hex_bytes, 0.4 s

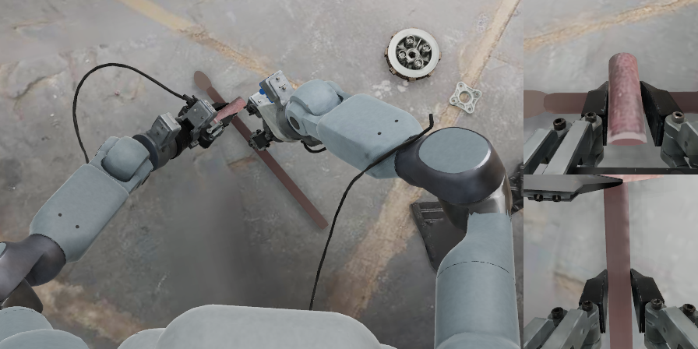R -14 1427 366, -36 93 3, 74 27 61, 20. L -67 1407 428, 61 59 52, 64 1 -77, 26. Camera 1442, 0 98 20, 100 0 0

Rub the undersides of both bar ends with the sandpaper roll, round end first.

800800800800800800FFF8128CE7EE7F57EE813FFF
